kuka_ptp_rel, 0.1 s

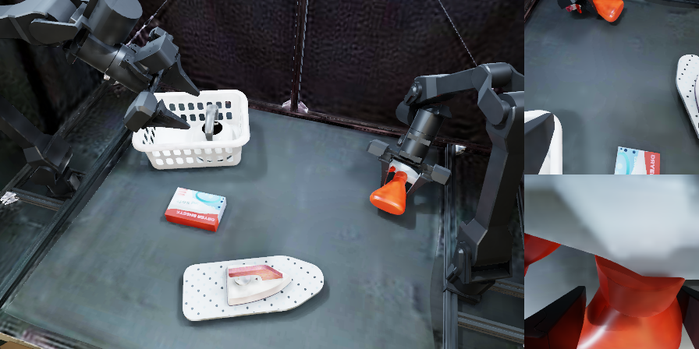R joints -56 113 69 -75 -23 34, 184 -306 39, -57 19 -80, -30 -95 -1, 49. L joints 0 70 76 -47 -1 0, 63 116 295, 14 -74 -66, -98 -19 0, 86. Camera -405 -153 745, 61 17 -78, 27 -96 0

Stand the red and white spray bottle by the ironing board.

R: PTP_REL {A1 3.09, A2 -2.93, A3 -1.99, A4 2.20, A5 0.48, A6 -1.09}
R: GRIP(7.2)
